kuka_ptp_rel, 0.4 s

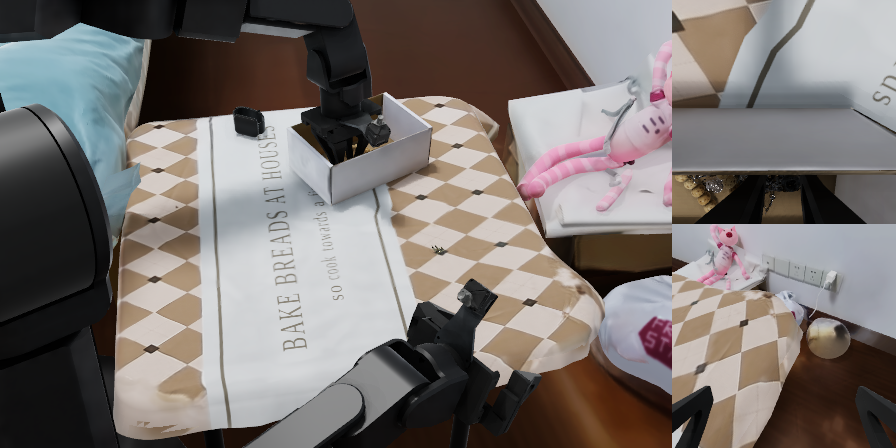R joints 5 11 -6 -104 -11 3 32, 436 -280 70, 92 0 -39, 0 -100 1, 99. L joints 72 -10 -92 27 30 -70 -25, 567 134 29, -3 -13 -99, -99 11 1, 24. Camera -76 -633 764, 48 59 -65, 77 -63 0

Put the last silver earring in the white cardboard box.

R: GRIP(99.1)
L: PTP_REL {A1 0.69, A2 -1.07, A3 0.55, A4 1.62, A5 2.86, A6 -0.44, A7 -3.61}
L: GRIP(24.7)
